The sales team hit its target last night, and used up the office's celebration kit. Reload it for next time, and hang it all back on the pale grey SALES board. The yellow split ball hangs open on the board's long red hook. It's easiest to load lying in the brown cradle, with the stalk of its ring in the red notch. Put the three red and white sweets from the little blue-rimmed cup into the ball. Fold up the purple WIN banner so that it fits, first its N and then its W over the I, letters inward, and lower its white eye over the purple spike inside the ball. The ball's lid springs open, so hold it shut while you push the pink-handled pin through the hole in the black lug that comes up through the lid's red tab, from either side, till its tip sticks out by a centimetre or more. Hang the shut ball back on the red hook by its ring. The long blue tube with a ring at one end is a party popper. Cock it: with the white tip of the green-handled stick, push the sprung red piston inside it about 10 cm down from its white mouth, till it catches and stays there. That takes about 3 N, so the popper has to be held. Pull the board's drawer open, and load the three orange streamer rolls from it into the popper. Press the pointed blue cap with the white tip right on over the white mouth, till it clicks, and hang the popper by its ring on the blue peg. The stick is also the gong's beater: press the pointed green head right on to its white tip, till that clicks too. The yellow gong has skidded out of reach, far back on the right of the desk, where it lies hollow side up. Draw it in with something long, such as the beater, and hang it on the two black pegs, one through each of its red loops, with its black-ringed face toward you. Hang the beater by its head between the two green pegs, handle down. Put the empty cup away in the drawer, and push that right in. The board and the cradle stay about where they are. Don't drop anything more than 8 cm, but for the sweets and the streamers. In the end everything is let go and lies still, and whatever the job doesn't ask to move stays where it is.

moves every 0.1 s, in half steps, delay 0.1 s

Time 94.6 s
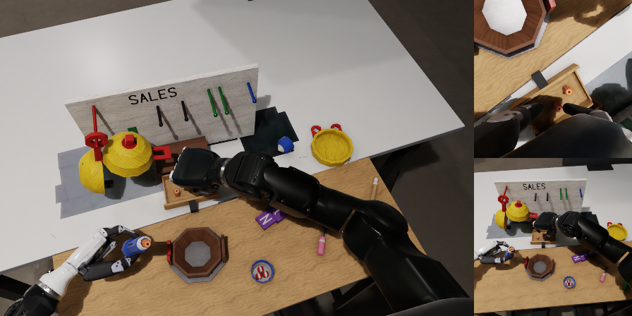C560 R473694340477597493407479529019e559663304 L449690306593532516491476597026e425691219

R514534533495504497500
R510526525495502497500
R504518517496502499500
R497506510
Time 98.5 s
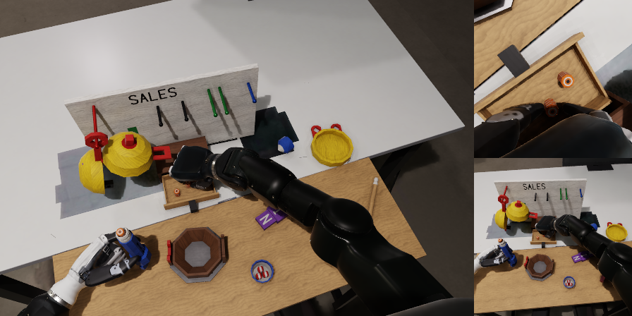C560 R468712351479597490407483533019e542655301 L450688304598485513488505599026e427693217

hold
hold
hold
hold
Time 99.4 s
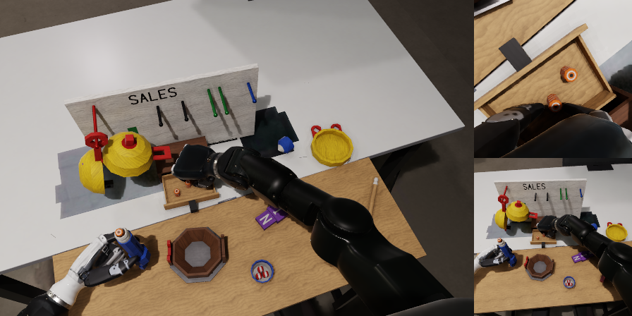C560 R469712352479597490408484534019e542655302 L449688304598485513487505599026e427693217

R495504497500500500494
R499504498
R499504498500500500490
R500504500500500500491
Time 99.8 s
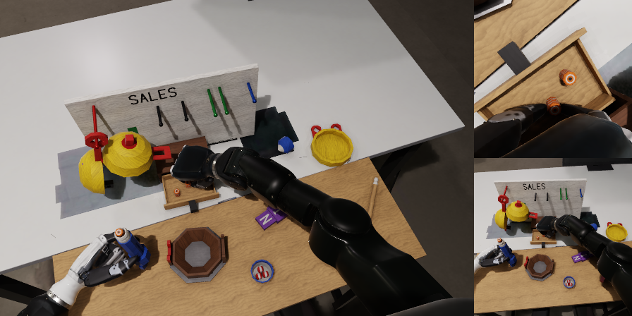C560 R469712351479597490407484534012e542655301 L449688304598485513487505599026e427693217

R500502500500500500492
R500502500500500500492
hold
hold
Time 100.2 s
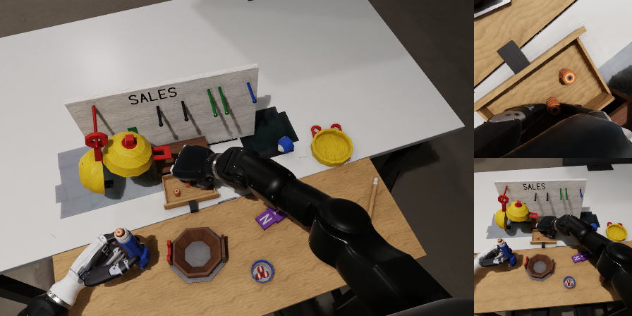C560 R469712352479597490408483535012e542655302 L449688304598485513487505599026e427693217

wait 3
R510482494 L503500503504500509490
R521464489 L509500504506498518490
R529450483499498502492 L513500505506498524490
R534446482501498504492 L514500504509500523490
R511442474500492508492 L512500503507500520490
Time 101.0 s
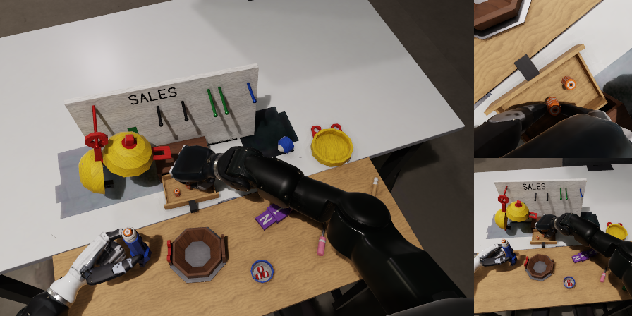C560 R470705347479597490407483532012e551656305 L451688304599496514486500599026e426693216

R492444469499488510492 L512500503506500518490
R485448471502490509492 L510498503506500516490
R481446468502488509492 L509500504506500516490
R482440464502488509492 L509500504506500516490
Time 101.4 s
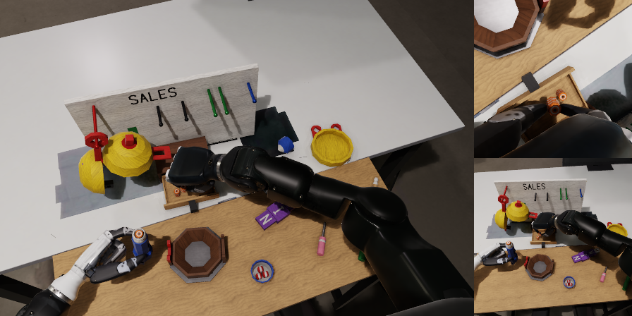C560 R469696341474596488406478525012e557655307 L452688305599506515485495599026e425692216

R484440467502488509492 L509498504506500516490
R486442465502486509492 L510498503506500516490
R491442463502486509492 L510498503506500516490
R493444463502486507492 L509500504504500516490
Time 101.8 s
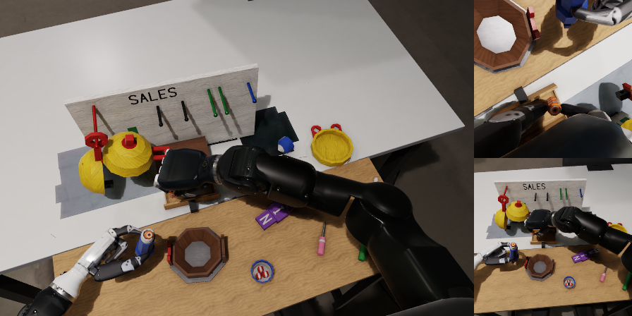C560 R464685332469594486405471515012e558652308 L454688306597517516486489598026e424692216

R494444461504486507492e513476512 L505500503502500509490
R497442458504486507492
R500444461504486507492
R503448457504486507492
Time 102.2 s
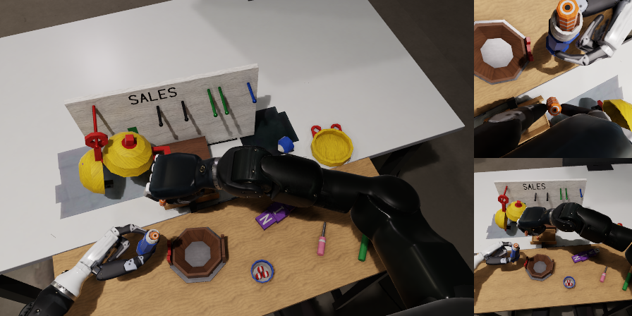C560 R462674322465592484406465503012e560649310 L455688306596521516487486598026e424691216

R506448454507486506492
R505448456505486505492
R508454463505488505492
R510462470505490503492
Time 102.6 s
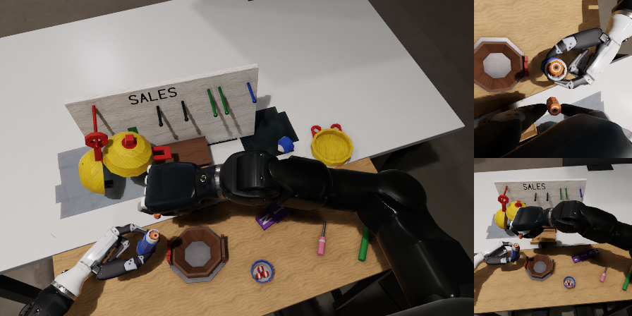C560 R462665312463591483408462492012e561646311 L455688306596522516487486598026e424691216

R509470473503492503492
R507474479503494503492
R508480484501494502492
R507484487
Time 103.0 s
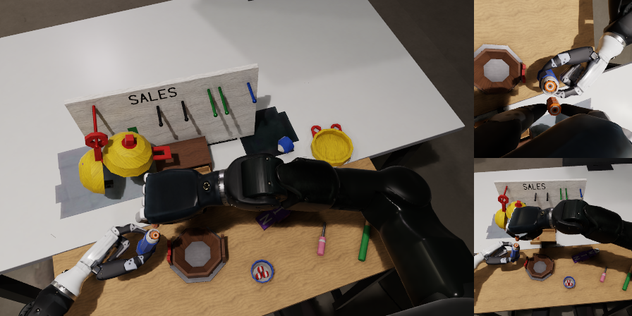C560 R463660306462591482410460485011e562645312 L455688306596522516487487598026e424691216

R506488493502498501492
R501496496
R500504500
R498510499502498501493
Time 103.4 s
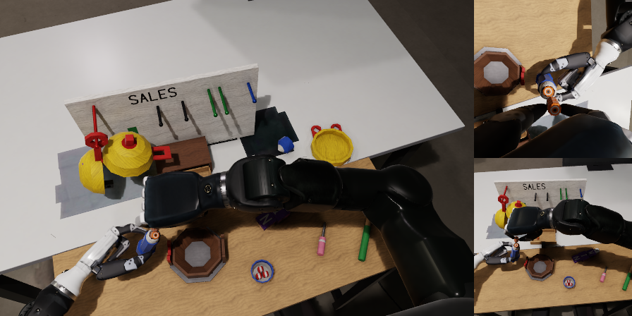C560 R464658305462591482410459484011e563644312 L455688306596522516487487598026e424691216

R497514497
R497510497
R499508498
hold
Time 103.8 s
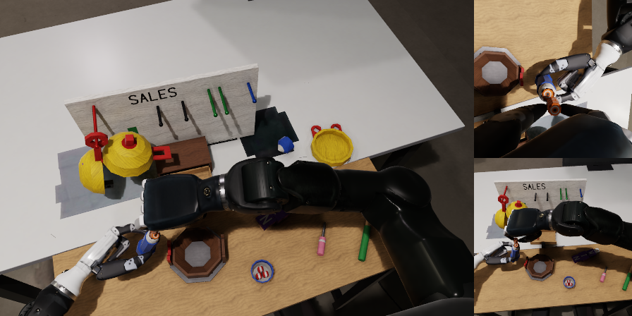C560 R463659304462591482411459482011e562645311 L455688306596522516487487598026e424691216

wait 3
R499506502
R500512500501500502493
R500514500
R501516498502500501493
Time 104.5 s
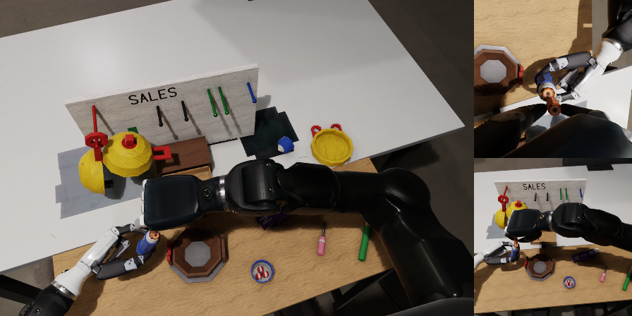C560 R463661304461590483411458482011e562646311 L455688306596522516487487598026e424691216

R499516498
R499516498
R499512498
R498510499
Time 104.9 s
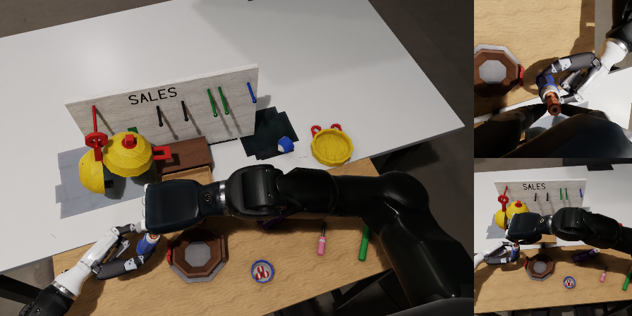C560 R463663304460591484411458482011e563648311 L455688306596522516487487598026e424691216

R496512501
R496512501
R496512499
R496514501
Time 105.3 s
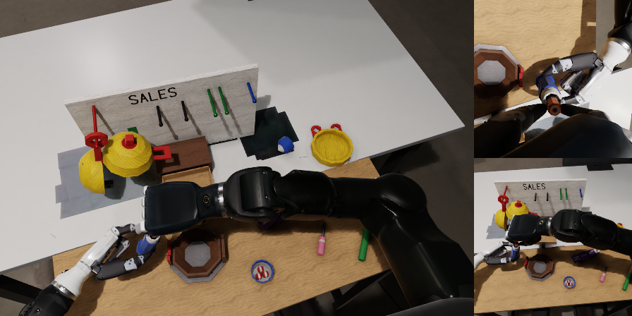C560 R462665304460590484411458482011e562649310 L455688306596522516487487598026e424691216

R498512501
R499508502
hold
hold
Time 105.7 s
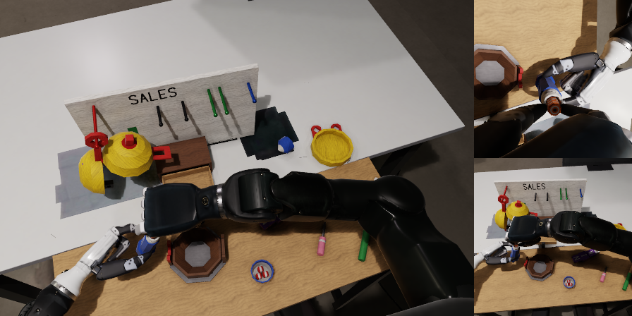C560 R461667304460590484411458482011e562650310 L455688306596522516487487598026e424691216

hold
R500500500502500501517
R502498501502500501517
R502498501500500500509
hold
R507478504
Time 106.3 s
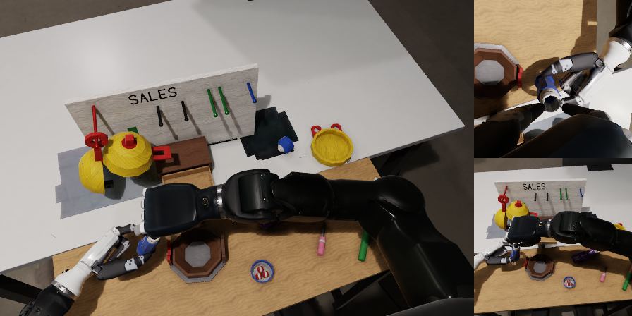C560 R461667304460590485411458481017e562650310 L455689306596522516487487598026e424691216

R513458507
R505466534498516501500
R495480561498532501500
R492504570496536499500
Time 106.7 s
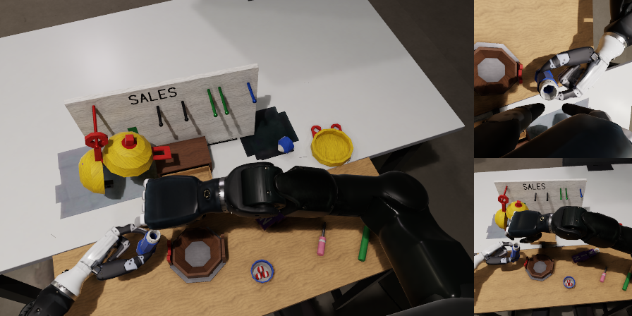C560 R462663308459590486410457488018e562648311 L455689306596522516487487598026e424691216

R488512569494534498500
R492508539496520501500
R497514536492518498500
R500522548488526497500
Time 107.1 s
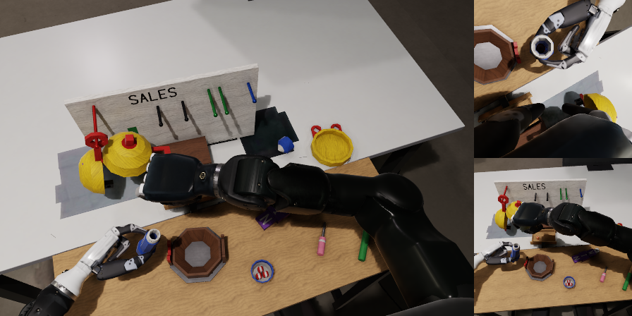C560 R461665320458590491409458507018e560649310 L455689306596522516487487598026e424691216

R506532555485534494500
R508538550485532494500
R510544542481530493500e480536482
R514550535480528491500e476540479
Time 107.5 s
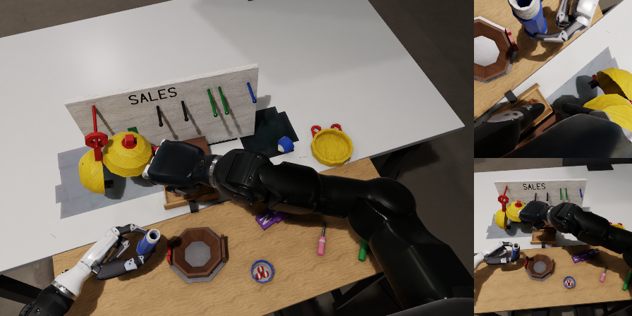C560 R461671329459591492411462527018e558650309 L455689306596522516487487598026e424691216

R515558522475528492500
R516562519477528492500
R519562513478526490500
R521564506474524487500e477538476
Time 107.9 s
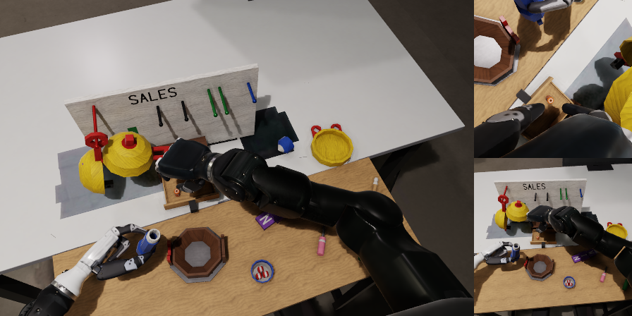C560 R465683337464592487418475552018e554657305 L455689306596522516487487598026e424691216

R521562499474522487500e477542471
R515560489475518493500
R509546488481512495500
R506536500485512494500
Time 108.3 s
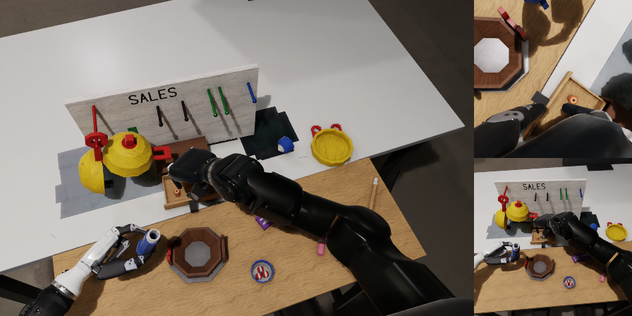C560 R469694337469593479424489564018e551663302 L455689306596522516487487598026e424691216

R501530502489510495500e473520478
R499524502490508497500e471520476
R492518492489504501500
R490514497494502500500
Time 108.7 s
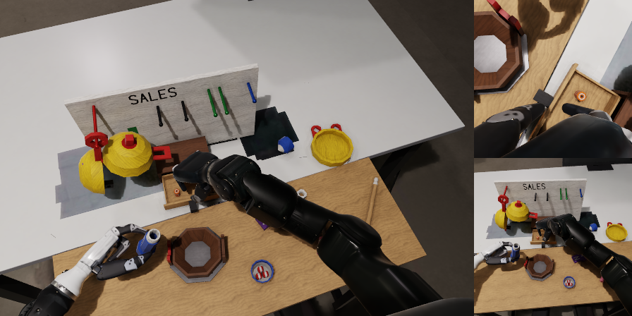C560 R471701339470592474429497570018e547666298 L455689306596522516487487598026e424691216

R488506505
R487502509
R485498509e474500487
R485496509e472500487
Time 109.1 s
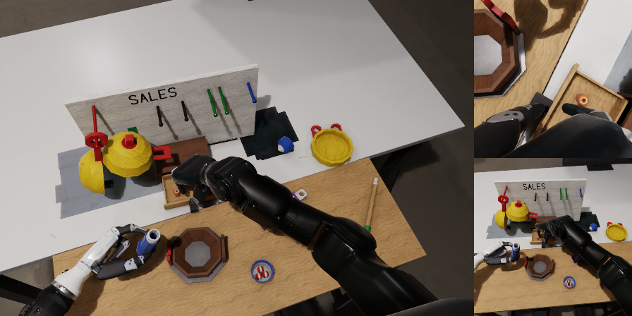C560 R470704340471592473430499571018e545666297 L455689306596522516487487598026e424691216

R482500499
R488500499
R493494502
R495492503
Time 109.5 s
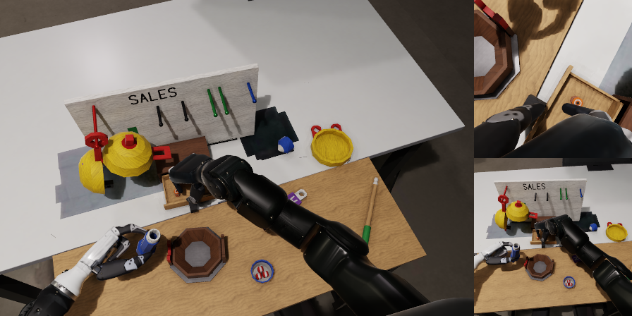C560 R468705340471591472430500571018e541666295 L455689306596522516487487598026e424691216

R497492503
R498492501
R498492501
R498496501
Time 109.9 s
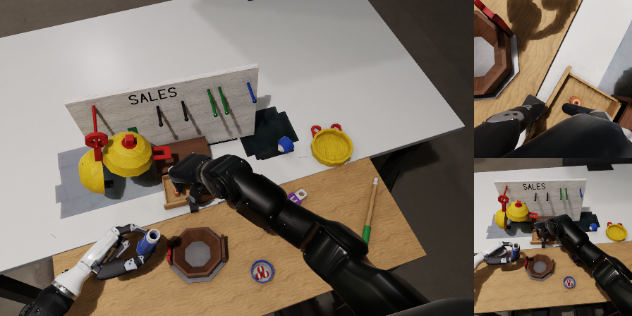C560 R468705340471591472430499571018e541666295 L455689306596522516487487598026e424691216

hold
hold
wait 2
R492506508
R482514514
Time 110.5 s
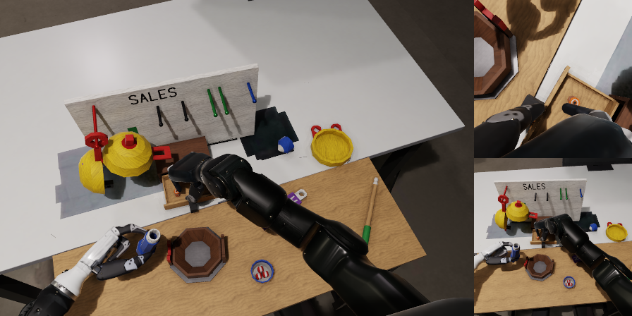C560 R467704341470591472430499571018e541665295 L455689306596522516487487598026e424691216

R476516514
R475512510
R481506508
R487508503
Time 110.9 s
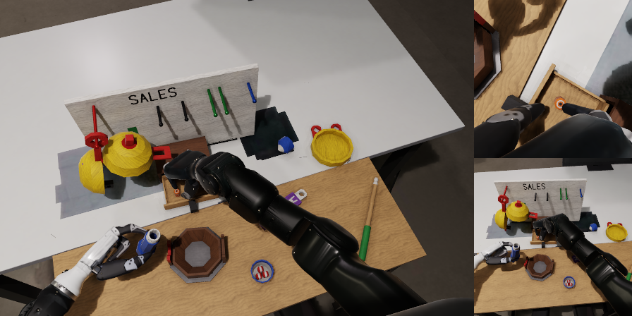C560 R464708344470591472430499571018e536661295 L455689306596522516487487598026e424691216

R491510502
R494512500
R496512501
R496514501
